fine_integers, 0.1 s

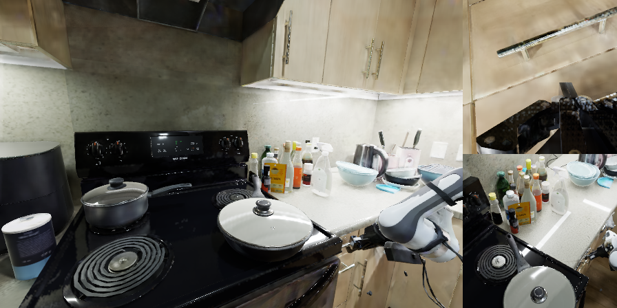R 554 -257 -154, 56 13 -82, 19 94 28, 0. Camera 165 467 365, 89 -42 -20, -42 -91 2
55448,-25658,-15356,3609,25324,2904,35

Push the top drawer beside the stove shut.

56722,-25454,-14857,3407,25366,2798,30
